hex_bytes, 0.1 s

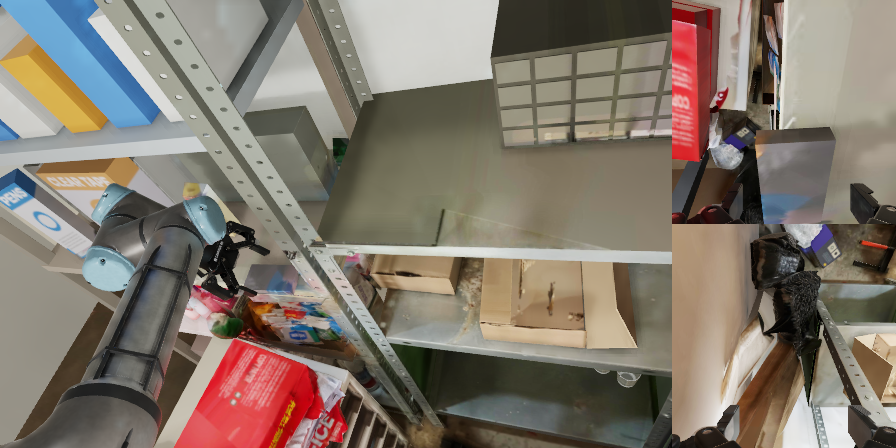R 406 501 130, 11 88 46, -97 -1 26, 87. L -414 683 504, 52 85 -6, 25 -8 97, 87. Camera 929, -27 73 63, 94 35 0

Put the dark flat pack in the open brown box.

80080080080080080001C8008008188008008000BD
